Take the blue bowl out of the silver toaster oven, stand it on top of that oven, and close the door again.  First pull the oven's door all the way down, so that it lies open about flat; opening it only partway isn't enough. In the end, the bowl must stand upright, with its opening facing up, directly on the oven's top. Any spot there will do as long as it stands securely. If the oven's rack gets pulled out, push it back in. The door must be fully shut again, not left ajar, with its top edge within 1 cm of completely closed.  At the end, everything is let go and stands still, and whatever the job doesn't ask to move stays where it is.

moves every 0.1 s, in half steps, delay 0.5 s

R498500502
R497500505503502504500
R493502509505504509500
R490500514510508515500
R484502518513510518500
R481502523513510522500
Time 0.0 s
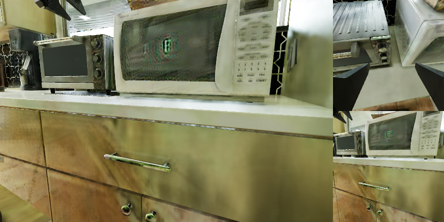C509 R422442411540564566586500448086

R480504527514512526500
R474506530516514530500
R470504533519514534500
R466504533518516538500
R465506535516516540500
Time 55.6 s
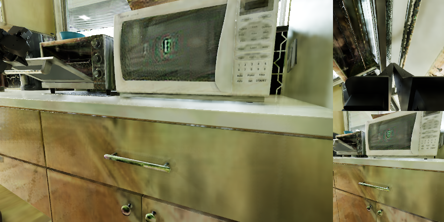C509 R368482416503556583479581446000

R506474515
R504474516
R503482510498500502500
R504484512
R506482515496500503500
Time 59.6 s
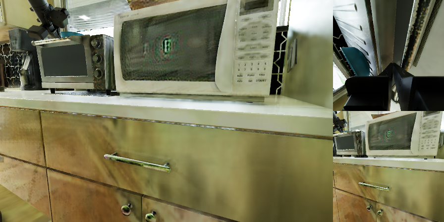C509 R382453450498567574474572435000

R503504510
R503506510
R503504508
R501502508
R503500510
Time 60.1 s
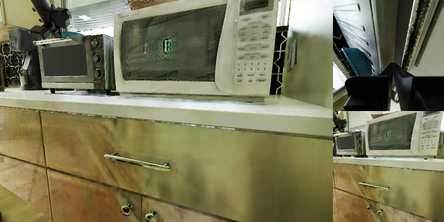C509 R383453451498567574473571435000

R503498508
hold
hold
hold
hold
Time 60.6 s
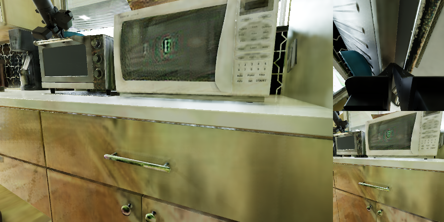C509 R384454453498569573473570434000

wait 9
R499492494
R502482486
R501476482
R501476480
R499478480
R500484484
R500482488498500500540
R500478488498500500540
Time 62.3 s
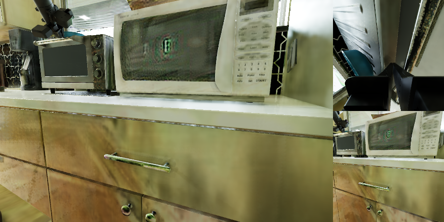C509 R384452452498569573473570433000

R500472486500500500531
R500474484500500500509
R502472484
R501484490
R499484494500498500540
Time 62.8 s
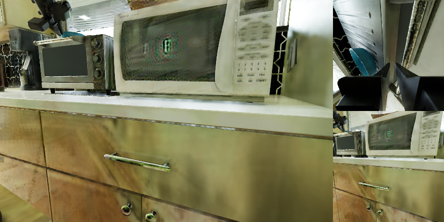C509 R384446448498569572473569433020

R499478496500500500540
R499470494500500500533
R501470492500500500511
R501472492
R499474494
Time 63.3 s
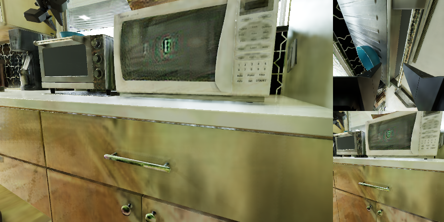C509 R384441445498569572473569433046

R500486498
hold
hold
hold
hold
